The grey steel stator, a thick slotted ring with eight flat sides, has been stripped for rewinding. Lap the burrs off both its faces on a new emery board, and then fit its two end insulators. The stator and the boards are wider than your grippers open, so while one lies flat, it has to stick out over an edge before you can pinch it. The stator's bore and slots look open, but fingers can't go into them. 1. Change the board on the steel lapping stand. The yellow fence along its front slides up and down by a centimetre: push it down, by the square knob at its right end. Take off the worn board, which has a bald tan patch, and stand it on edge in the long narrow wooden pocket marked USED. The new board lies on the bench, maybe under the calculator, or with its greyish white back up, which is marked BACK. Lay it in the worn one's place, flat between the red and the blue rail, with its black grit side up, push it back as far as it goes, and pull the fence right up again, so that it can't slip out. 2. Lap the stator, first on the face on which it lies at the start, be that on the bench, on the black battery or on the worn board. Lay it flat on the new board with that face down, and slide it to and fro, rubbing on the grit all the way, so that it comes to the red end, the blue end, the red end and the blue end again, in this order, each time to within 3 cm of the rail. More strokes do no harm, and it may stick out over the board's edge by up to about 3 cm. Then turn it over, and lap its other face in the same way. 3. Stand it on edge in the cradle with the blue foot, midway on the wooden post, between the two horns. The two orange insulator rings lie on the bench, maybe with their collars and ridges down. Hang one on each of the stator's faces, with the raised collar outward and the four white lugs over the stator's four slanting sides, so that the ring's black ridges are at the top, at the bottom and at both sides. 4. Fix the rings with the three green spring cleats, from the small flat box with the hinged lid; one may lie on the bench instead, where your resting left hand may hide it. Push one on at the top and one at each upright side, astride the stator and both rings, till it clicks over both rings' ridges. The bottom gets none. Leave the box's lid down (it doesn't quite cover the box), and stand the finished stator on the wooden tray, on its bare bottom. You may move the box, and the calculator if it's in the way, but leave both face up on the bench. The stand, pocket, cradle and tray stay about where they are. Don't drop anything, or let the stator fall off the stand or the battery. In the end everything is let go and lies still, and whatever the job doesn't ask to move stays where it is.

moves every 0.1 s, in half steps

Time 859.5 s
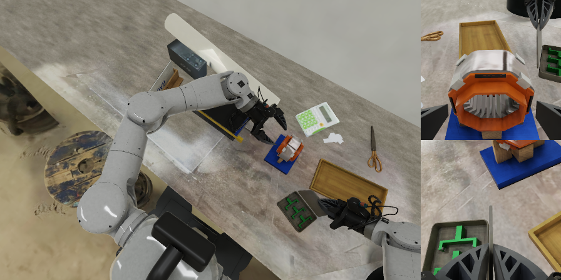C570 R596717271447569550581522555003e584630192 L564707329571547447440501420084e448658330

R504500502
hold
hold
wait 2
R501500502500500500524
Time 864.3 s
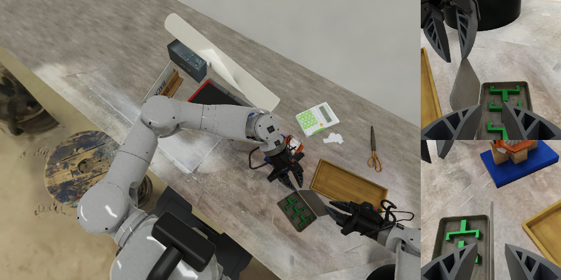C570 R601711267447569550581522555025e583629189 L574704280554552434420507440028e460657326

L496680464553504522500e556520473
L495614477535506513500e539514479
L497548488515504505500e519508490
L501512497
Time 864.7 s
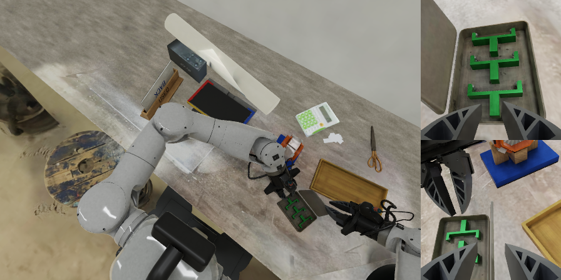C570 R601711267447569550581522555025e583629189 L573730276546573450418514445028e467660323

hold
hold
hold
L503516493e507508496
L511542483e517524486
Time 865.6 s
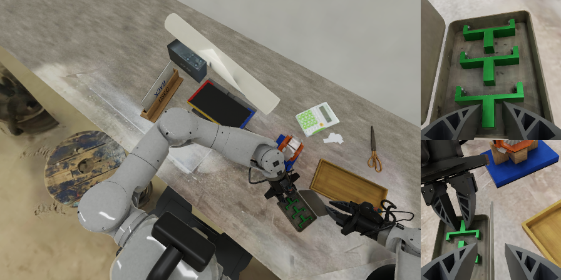C570 R601711267447569550581522555025e583629189 L575736272546573450418514445028e470664320

hold
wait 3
L499502503501498502473
L498502501501500502473
L501498497500500500487
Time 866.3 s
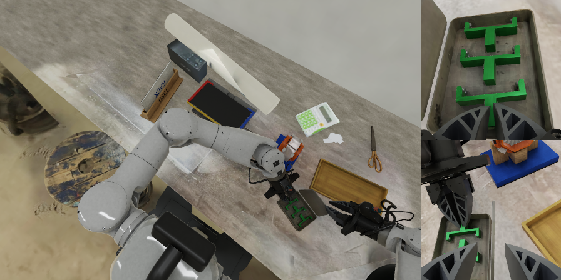C570 R601711267447569550581522555025e583629189 L575737273546574451418514445010e470663320

L502498499499500498491
L501498497500500500491
L501498497500500500491
L499472498
L499444498
L503410498
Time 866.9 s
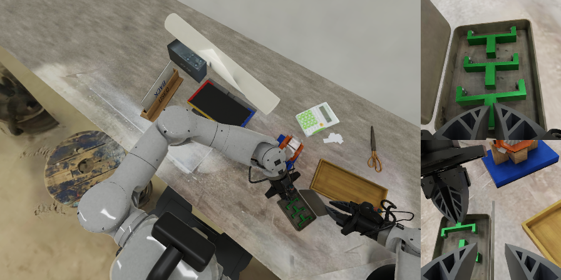C570 R601711267447569550581522555025e583629189 L574733273546574451418513444010e470662321

L503394498
L503386498
L503386498
L503388498
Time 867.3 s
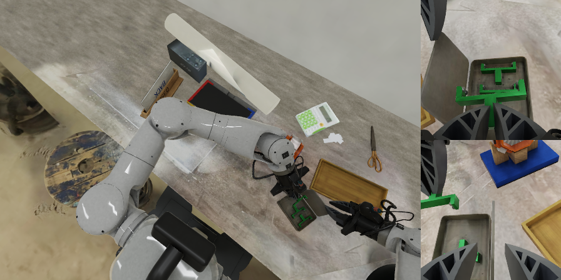C570 R601711267447569550581522555025e583629189 L575711273546574451418513444010e468651322

L503388498
L503428498
L503468498
L499494498
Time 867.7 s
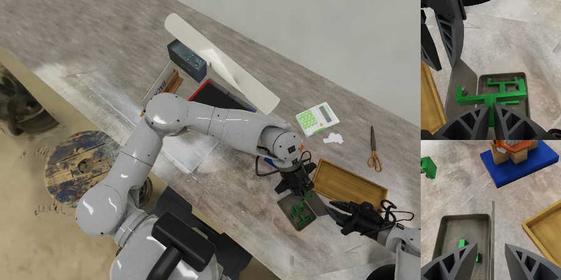C570 R601711267447569550581522555025e583629189 L575700273546574451418514444010e467645322

L499494496
L499494496
L499494496
L501494497
L499494496
L499496498
L501496497
L501496497
L499496496
L499496498
L499496498
L501496497
L499496496
L499496496
L501496497
L501496497
L499496496
L499496496
L501496497
L501496497
L499496496
L499496496
L499496498e500498500
L498498501505506497491e500496500
L498500504513512494491e502494499
L496504508520514494491e501490497
L495504511525518491491e501486497
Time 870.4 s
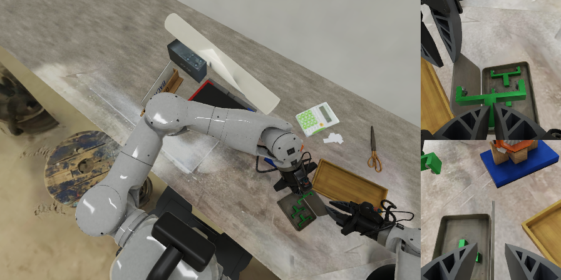C570 R601711267447569550581522555025e583629189 L575701275546577455416521451010e467644322

L493506514531524489491e502484496
L492508520537526490491e502482496
L492506524542528491491e503480493
L492504532547532491491e503478493
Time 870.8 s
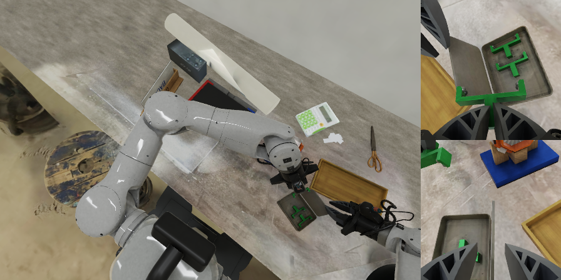C570 R601711267447569550581522555025e583629189 L574703280545584468411538474010e468641321

L492502539549534491491e503476493
L492500546552534495491e502476492
L494494552554532495491e502476492
L496488560557532496491e502474492
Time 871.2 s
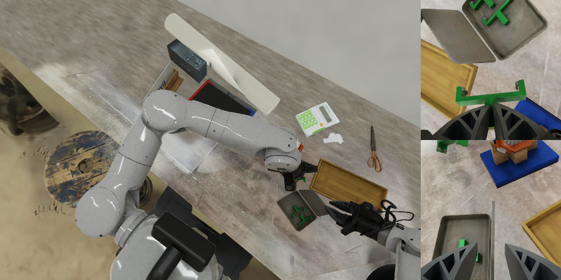C570 R601711267447569550581522555025e583629189 L572703293544590494412544517010e468636320

L496482563558532497491e502474492
L500474565559528499491e502476492
L501466564558526500491e503478491
L505458562556524501491e502478492
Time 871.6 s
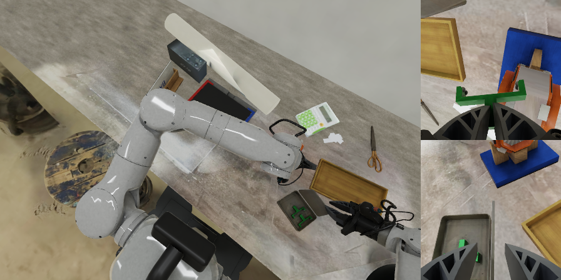C570 R601711267447569550581522555025e583629189 L572699306546587520418533547010e468633319

L505452559553520501491e502480492
L507450551549516501491e502480492
L505452544543514500491e500482493
L506454534538512499491e498484494
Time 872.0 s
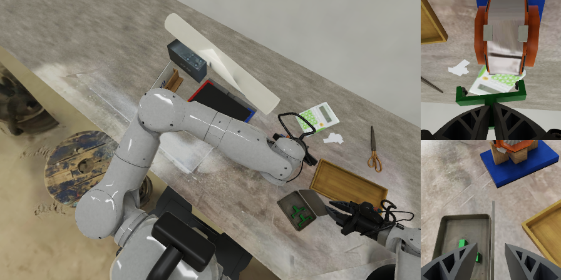C570 R601711267447569550581522555025e583629189 L574689318550575544425512565010e468629317

L503460527530508502491e499488496
L503468519523506502491e499492496
L504480509513504501491e501494497
L501490502e499496498
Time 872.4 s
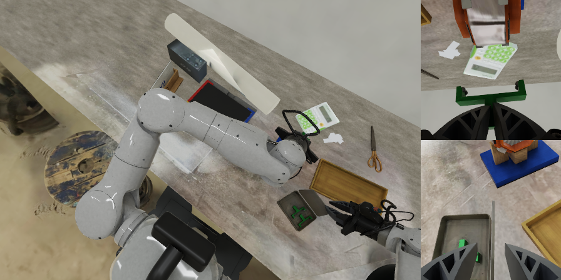C570 R601711267447569550581522555025e583629189 L575683322551568553428500569010e468628317

L499496498
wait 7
L502506499
L502514499
L500524500
